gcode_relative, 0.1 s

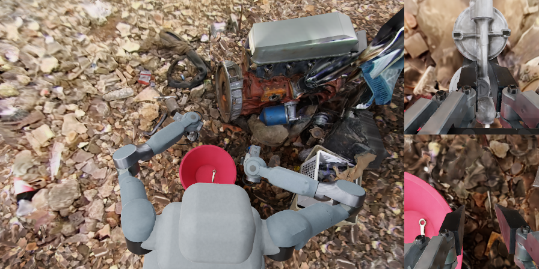R 381 -208 233, 36 -5 -93, -14 -99 0, 34. L 565 127 156, 21 10 -97, 89 -44 15, 12. Camera 1 34 1577, 36 0 -93, 4 -100 1

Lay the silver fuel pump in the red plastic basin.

T1 G91 G1 X0.1 Y-2.6 Z0.5 A0.0 B0.0 C0.0 S34.6
T2 G91 G1 X-0.5 Y0.0 Z3.1 A0.0 B0.0 C0.0 S0.0
